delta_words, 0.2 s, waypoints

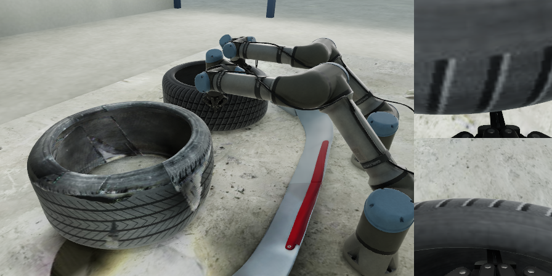R 256 588 1780, 52 71 47, 64 4 -77, 0. L 43 631 1331, 5 95 31, 99 -1 -14, 0. Camera 788, 0 51 86, 100 0 0

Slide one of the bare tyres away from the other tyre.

R up 4 away 5 tipaway 0 L right 2 up 1 away 2 tipaway 0 close 1
